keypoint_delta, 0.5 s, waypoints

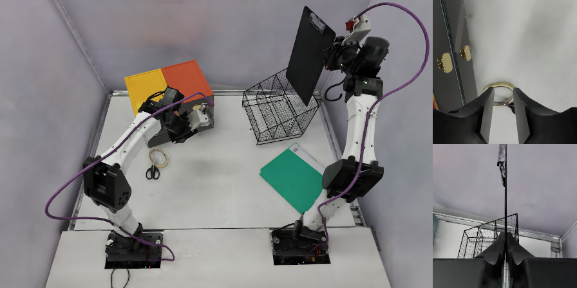R 369 524 692, -23 11 97, 97 2 23, 2. L -129 778 515, 37 89 27, 32 15 -93, 23. Camera 970, 0 85 53, 100 0 0

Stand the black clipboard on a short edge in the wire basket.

R514563479507473504499474501 L500500500501501496499499504
